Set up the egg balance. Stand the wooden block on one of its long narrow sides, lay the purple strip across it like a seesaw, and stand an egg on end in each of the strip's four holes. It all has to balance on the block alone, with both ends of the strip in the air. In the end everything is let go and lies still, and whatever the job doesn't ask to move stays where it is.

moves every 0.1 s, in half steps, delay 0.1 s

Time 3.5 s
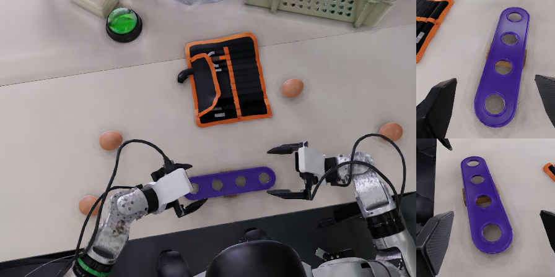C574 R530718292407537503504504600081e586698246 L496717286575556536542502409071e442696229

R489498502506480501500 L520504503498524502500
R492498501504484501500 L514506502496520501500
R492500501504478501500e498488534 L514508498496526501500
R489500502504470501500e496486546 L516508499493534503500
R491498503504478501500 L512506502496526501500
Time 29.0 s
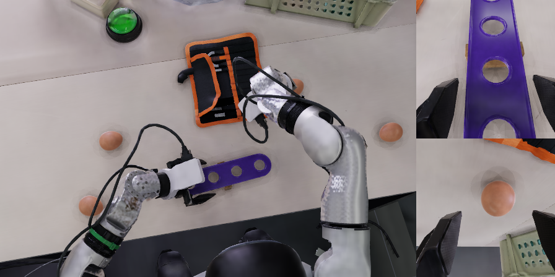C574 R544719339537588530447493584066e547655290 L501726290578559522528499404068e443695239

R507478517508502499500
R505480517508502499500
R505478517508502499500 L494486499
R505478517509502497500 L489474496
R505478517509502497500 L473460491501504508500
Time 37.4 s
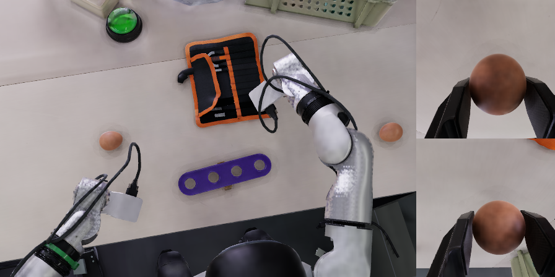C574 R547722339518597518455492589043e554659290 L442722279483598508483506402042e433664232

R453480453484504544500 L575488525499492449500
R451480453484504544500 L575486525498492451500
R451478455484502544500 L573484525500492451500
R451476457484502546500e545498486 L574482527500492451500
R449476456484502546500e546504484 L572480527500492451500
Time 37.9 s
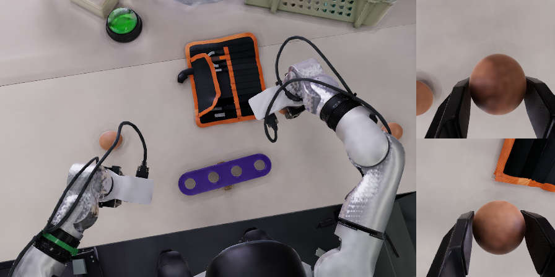C574 R540720329492600505461493592043e563654287 L455720283514599507491508401042e433668235

R447476456484502546500 L574480529500492451500
R447474454484502546500 L572480529500492451500
R449474455483502548500 L574478529501492449500e506520521
R449474455483504548500 L572476529501492449500e507520519
R449472455483504548500 L574478527499492449500
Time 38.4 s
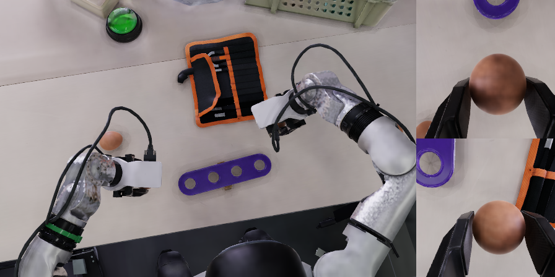C574 R532717316459591490466495594043e572656284 L471717289549587509503509400042e435674239

R449474456484502546500 L577480526499492449500
R450476461486502546500 L571480525500492451500
R461478477492502533500 L548482518502494466500
R464478484493504531500 L542484515501496470500
R466482486493504529500 L540486515501496470500
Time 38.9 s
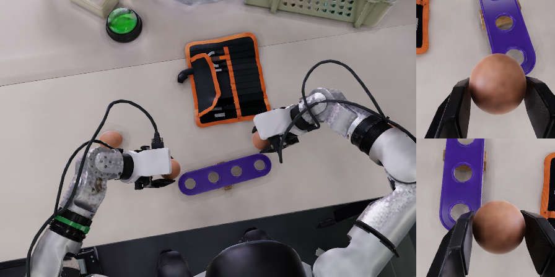C574 R525716308439577482469498595043e577659281 L482716293569571511510505401042e437680242

R468484484491504529500 L544486514502498468500
R475482494496502522500 L530486511502498476500
R476484498496502524500 L527486509502498476500
R478486498496502524500 L525488506502498476500
R478486498494504525500 L527488507503498474500
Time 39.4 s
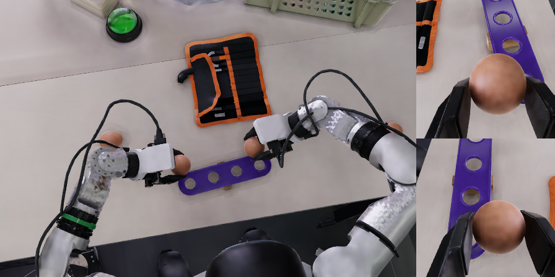C574 R520716304428565477470500595043e578662281 L488717295580559513514503401042e439685243

R479484502494504523500 L525486508503498474500
R483486505497504518500 L519486507501498480500
R483486505493504527500 L519484507501496470500
R483486503490504537500 L521484508501494460500
R487484506493504531500 L519484505502496466500
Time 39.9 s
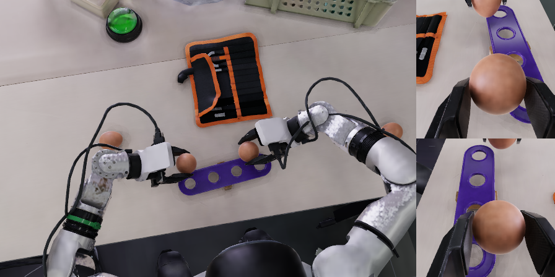C574 R517717301417549473471504596043e578667281 L492717297589543516518499402042e441689243

R492480513501504516500 L509482506505498481500
R496482513505504507500 L506482501505502493500
R498486512 L508484499503502492500
R498488512 L508486499501502494500
R498488512 L508486499501502494500
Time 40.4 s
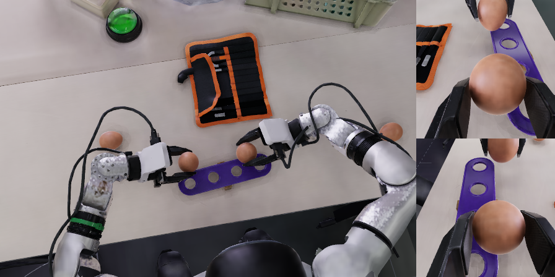C574 R516716301414544473472503596043e578671280 L492717297591538518520499402042e442692242

R498488512 L508486499503502494500
R498488512 L508486499503502494500
R496488510 L508484499503502494500
R496488510 L508484499503502494500
R496488510 L508484499501502494500
R498488512 L508486499501502494500
R498488512 L508486499501502494500
R498488512 L508486501503502494500
R496488510 L508486501503502494500
R496488510 L508486501503502494500
R496488510 L508486499503502494500
R498488512 L508484499503502494500
R496488510 L506486499503502494500
R496488510 L506488499
R496488510 L506490501
R498488510 L506490501
R498488510 L504490501
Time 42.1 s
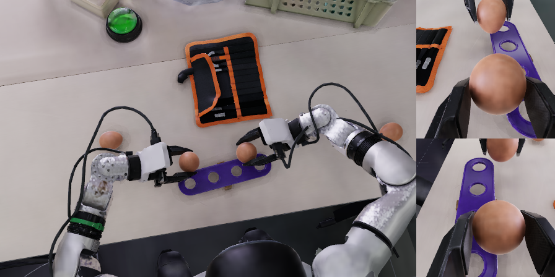C574 R516716301414544474472503596043e578671280 L493716297591537518519499402042e442692242

R498488512 L504490499
R498488512 L504490499
R490490498 L519492493
R482490485 L535496486
R480494474 L549500478
R482498473 L551504476
R483498479 L547504478
R486498485 L538502482
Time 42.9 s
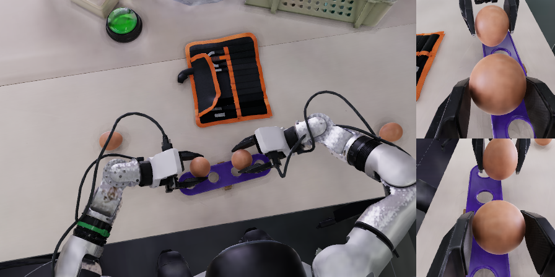C574 R513716297413543475473502596043e579670280 L499717294592536518519499402042e442693241

R491500492 L529504485
R494500497 L524504488
R494502497 L522506488
R494502497 L522506490
R496506497 L518508491
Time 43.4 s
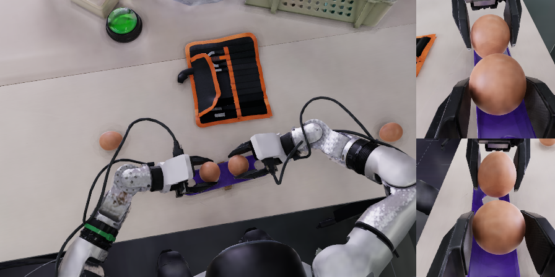C574 R512717294413544475473502596043e579670279 L504719292592536518519500402042e443695240

R498508500 L512510492
R498506502 L507510493
R499502506 L507504497
R499498506 L507500497
R499498506 L507498495
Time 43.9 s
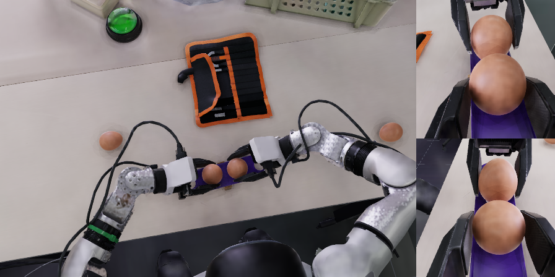C574 R512718293414543474472502596043e579671279 L505721292591536518519499402042e444696240

R499498504 L507496495
R499496506 L507494495
R499496506 L507496495
R499496506 L507496495
R499496506 L507496495
R499496506 L507496495
R499496506 L507496495
R499496506 L507496495
R499496506 L505496497
R499496506 L505496497
R499496506 L504498499
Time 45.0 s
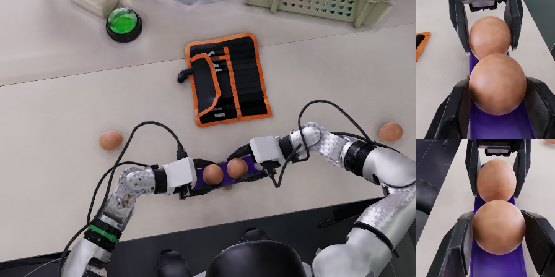C574 R511718294413543475473502596043e579671279 L506721291592535517519499402042e444696240

R499496506 L504498499
R499496504 L504498499
R499496504
R497496504
R499498506
R499498506
R499496504
R497496504
R497496504
R499496504
R499496504
R499496504500500502514 L500498500500500500514
R499496506500500502513 L500498500500500500513
R499496504500500502509 L500498500498500500509
R497496504
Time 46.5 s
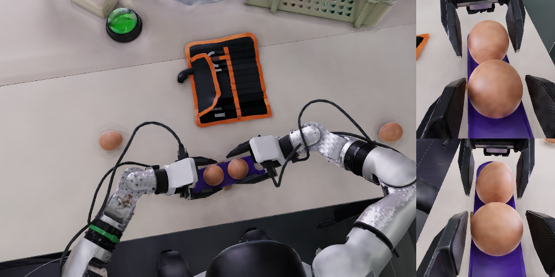C574 R512719294414543474472502596054e579671280 L506720291592535517518499402054e444696240

R497494504
R497494506
R507484507 L490488498
R515474509 L481478495
R532456516 L465462494
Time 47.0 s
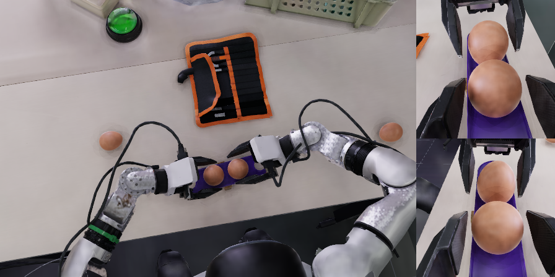C574 R513718294414544474472502596055e580670279 L505719291592535517518499402054e443695240

R540444517 L457452492
R553448521506502491500 L450458497497496516500
R557458520508502479500 L451464504495492530500
R568476520509500469511 L451480512491490541512
R574494517508498467511 L452490518490490543512
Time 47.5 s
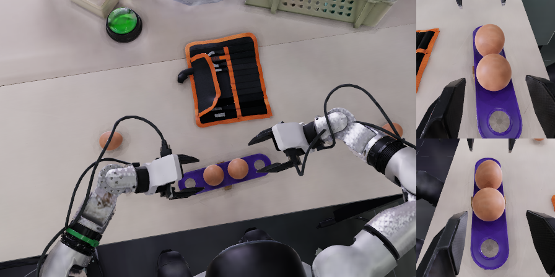C574 R525708299418553477474500596059e584662275 L495711290585549518520500402059e438685239

R582504518508500465507 L450502522488488545507
R585504525508502465500 L446508521488488547500
R587504525510502463500 L443512523488486547500
R587504525510502463500 L439512524487486549500
R589504526510502463500 L439512524487486549500
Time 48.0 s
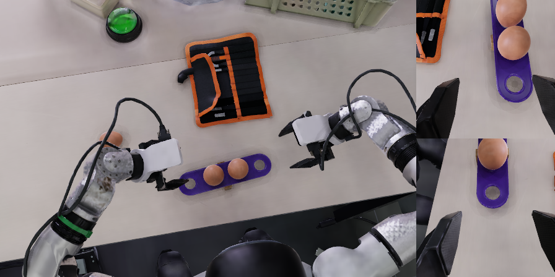C574 R541709302434572480472501596066e587656271 L487710295566572519526501403066e436676244

R589504528510502463500 L435512525487486549500
R589504528510502463500 L435514525487484549500
R591504528510504463500 L437514525489484549500
R591506526510502463500 L435514525489484549500
R591506526512502464500 L435516525489484549500
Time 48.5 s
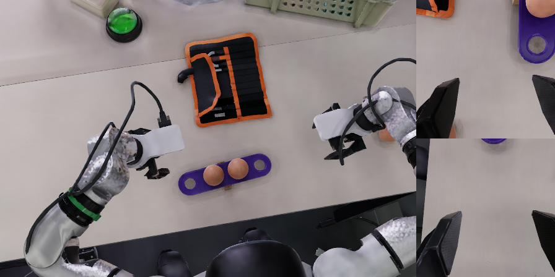C574 R559710307455588485472502596066e587654270 L476710300536592516530504405066e439669253

R591508526512502464500e504508499 L434516527491484549500
R591508526512502464500e502510500 L434516527491484549500
R588506532514502466500 L434512527491484549500
R586502533514500466500 L432510529493484550500
R587508527512500466500 L434510527493486550500
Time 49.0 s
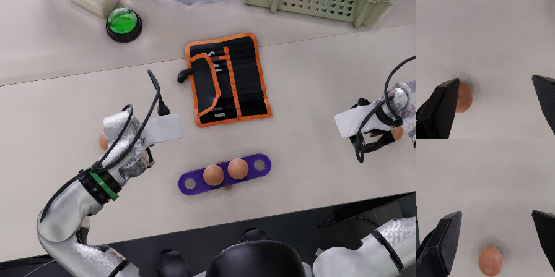C574 R577713312480598492472502596066e587655270 L466713304502600510534508406066e445664261

R581508524512502468500 L437508525494486546500
R564506515508502475500 L450502522498490534500
R553506511506502477500 L454498520498490532500
R547506510506502479500 L460496519499490530500
R543506510506502479500 L464494520501492531500e533484522
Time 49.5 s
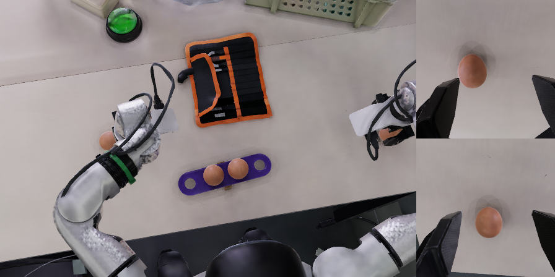C574 R591715316501600499471501596066e587656271 L457716308474596502536512407066e452662268

R537502509505504483500 L467494516502492525500e526482515
R531502507505504483500 L472496511500492524500
R527500507505504481500 L474498510498490524500
R525500506505502481500 L474492512499490526500
R523500506505502481500 L473488514501492527500
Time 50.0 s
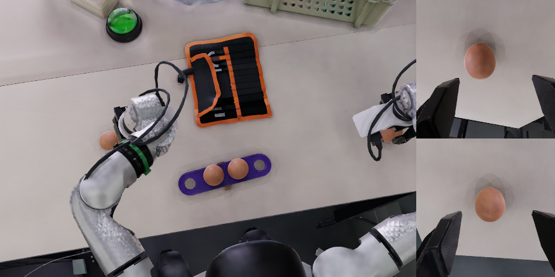C574 R596716317514599503472501596066e587656271 L453717309459591498537514408066e460661272

R523498506508502475500 L471486515502492537500
R523498506509502469500 L469486515500490545500
R520498503508502477500 L473484516502490535500
R514498502504502487500 L473482514505492519500e523496508
R510496502503502494500 L478484510506494509500
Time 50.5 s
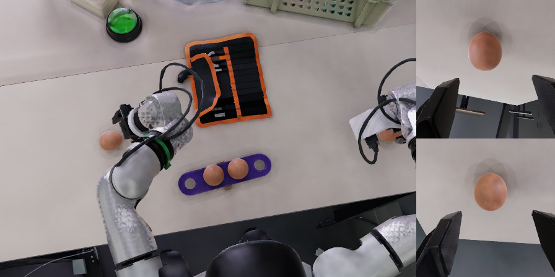C574 R599716318529596507471502596066e587655270 L451717310441581493537519409066e467663276

R506494501 L486488508505498505500
R506494503 L488488508505498505500
R506494503 L488486510505498505500
R508496503 L488484510507498505500
R508496503 L488484510507498505500
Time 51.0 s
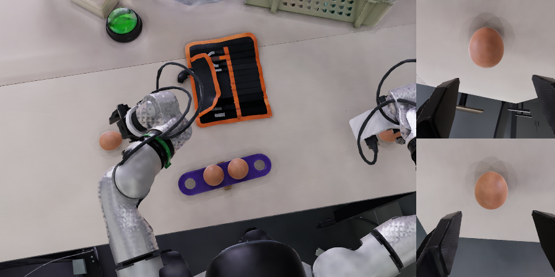C574 R599716318529595507471502596066e587655270 L450717310441581492537519409066e468663276

R508496503 L490486510505498505500
R506496501 L488484510507498505500
R506496501 L488484510507498505500
R506496501 L488486510505498505500
R504496501 L488486510507498505500
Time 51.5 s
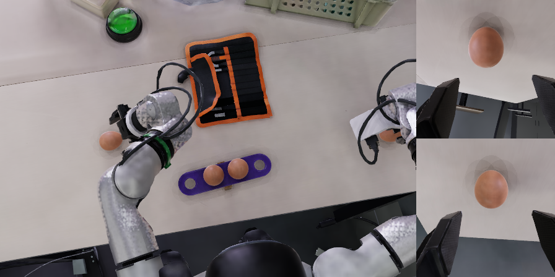C574 R599716318530595507472502596066e587655270 L450717310441581492537519409066e468663276

R504496503 L488486510507498505500
R504496503 L490486510505498505500
R504496501 L488486510505498505500
R504496503 L488486510505498505500
R504496503 L490486508505498505500
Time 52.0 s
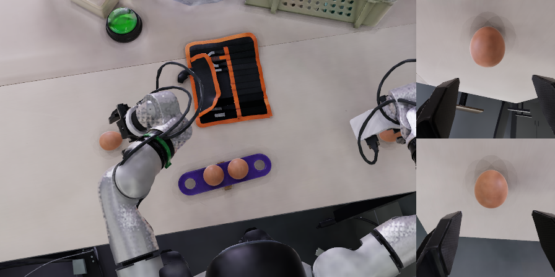C574 R599716318530595507472502596066e587655270 L450717310441580493537519409066e468663276

R504498501 L488486508505498505500
R504498503 L488486508505498505500
R504498501 L488486508505498505500
R504496501 L488486510505498505500
R504496501 L488486510505498505500
R504498501 L490488508505498505500
R504498503 L493488507506500503500
R504498501 L493490507506500503500
R504496501 L494490509
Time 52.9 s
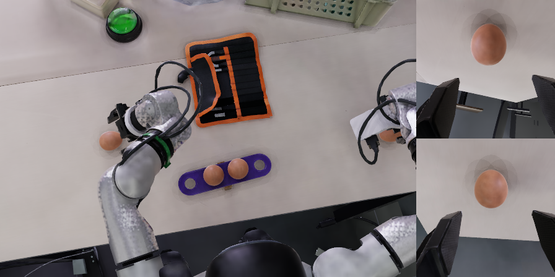C574 R599716318530595507472501596066e587655270 L450716310441580493538519409066e468663276

R504496501 L494490509506500503500
R504498501 L494490509
R506506501 L492502513502500502500
R508516499503498496500 L489514516500500502500
R513536498503496494500 L481532517494502499500
R516550499501492492500 L473544516492504499500
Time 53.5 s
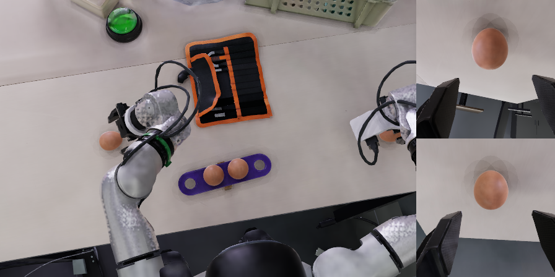C574 R600719318530595509470501596066e587656270 L449720311442581491537517409066e469666276

R518552501501494492500 L467544513494504499500
R519550505503494494500 L466540510496504501500
R522540504 L468528509
R522534504 L470522509
R516518503500502498494 L476508508503500505494
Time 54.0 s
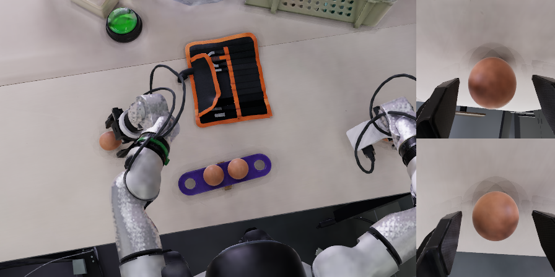C574 R602729318532594511466501594066e586660272 L445729311444582487536511407066e470673276

R510506502500502498494 L484498507503500505494
R508500499500502498488 L489492506503500505488
R506500499500502498488 L489492504503502505488
R506500499500502498488 L489492506503502505488
R506500499500502498488 L489492506503500505488
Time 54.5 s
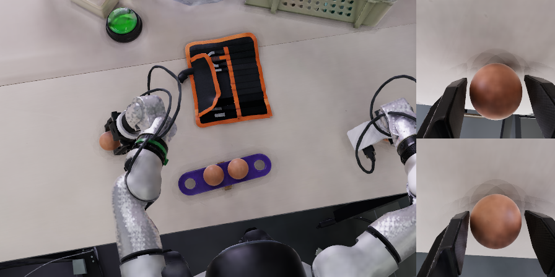C574 R603730319533594511466501594048e586662273 L444731311444582488535510407048e470675275

R505500497500502500488 L490490508503500507488
R505500497500502500488 L491492506503500505488
R505500497500502500494 L491492505503500505488
R507500497500502498494 L489492502503500507494
R507500497500502498494 L489492504503498507494
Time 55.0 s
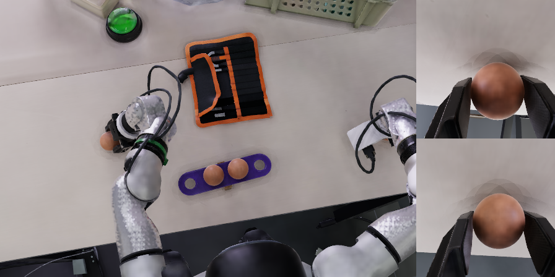C574 R603730319533594511466501594043e586661273 L444731312444582488535511407043e470674275

R505486497500502500504 L489478504501500504494
R505472497 L489462504501500504504
R490458496496502511500 L498452500506502489500
R477452494494504525500 L509448497510502475500
R453460492494506535500 L524460488513502462500
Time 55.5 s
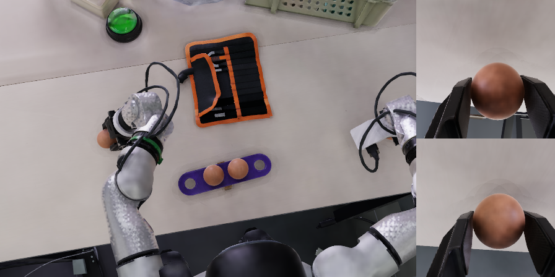C574 R603726318530595510467501594043e587659272 L443725311447584489536511407043e466670275

R439468489493506539500 L545474488514506458500
R423480489493506539500 L553484485516508456500
R413486487493504541500 L557484486516508456500
R409486486495506542500 L557484486516506454500e454476461
R409486486495506542500 L560486484516506454500
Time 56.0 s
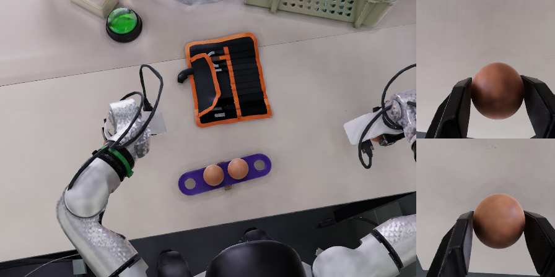C574 R588721314502600502471499596043e588657270 L452721306479598500536508407043e451660266

R407486486493506539500 L558488482514506454500
R407486486493504539500 L561486486516508454500
R407484486493506541500 L559486486516506454500
R409484486495506542500 L559484486517506452500
R409484486493506541500e507512495 L559480486517506452500
